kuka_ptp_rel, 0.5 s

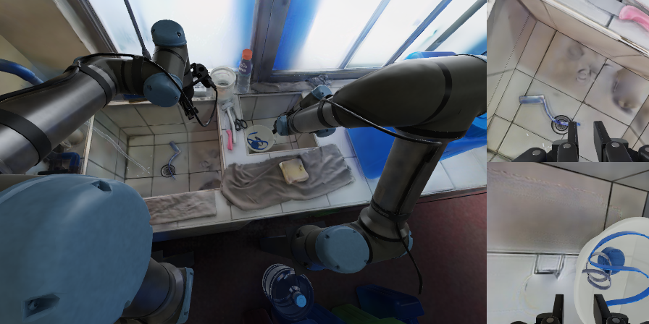R joints -89 -128 -116 -22 111 175, 552 -332 216, 4 37 -93, -12 92 36, 30. L joints -100 -106 -100 -64 92 52, 537 78 442, 0 0 -100, -89 -46 0, 18. Camera 73 -1 1060, 36 -14 -92, -17 -98 8

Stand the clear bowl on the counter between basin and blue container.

R: PTP_REL {A1 1.33, A2 -4.76, A3 -0.17, A4 5.46, A5 -0.10, A6 1.41}
R: GRIP(29.8)
L: GRIP(17.7)
